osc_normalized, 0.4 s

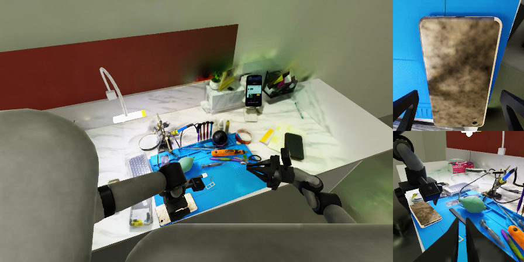R 433 -122 161, 22 98 -1, 98 -22 0, 7. L 354 137 34, 0 1 -100, -90 -43 -1, 88. Base. Camera 63 59 721, 70 0 -72, 0 -100 0

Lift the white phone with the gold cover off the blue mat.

[0.000, 0.000, 0.000, 0.000, 0.000, 0.000, 0.81, -0.007, -0.011, -0.057, -0.010, 0.005, 0.001, -0.96, 0.000, 0.000, 0.000]
